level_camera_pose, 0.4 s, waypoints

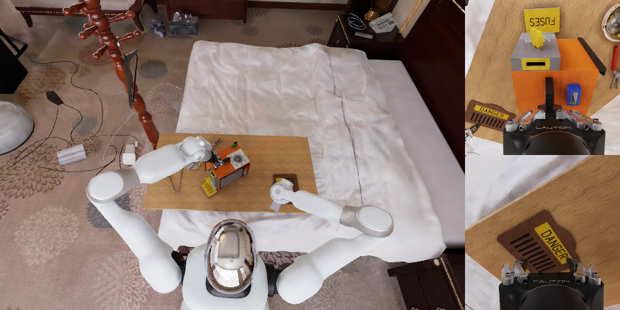R 306 1205 543, 25 86 43, -86 0 51, 69. L -24 1082 638, 40 87 30, -54 -4 84, 12. Camera 1411, 2 84 54, 100 -2 0
R576801386525586543414500551069 L494770409540587530446496584012

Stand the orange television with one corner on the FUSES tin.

R576801386525586543414500551070 L487768409549586513477499597000
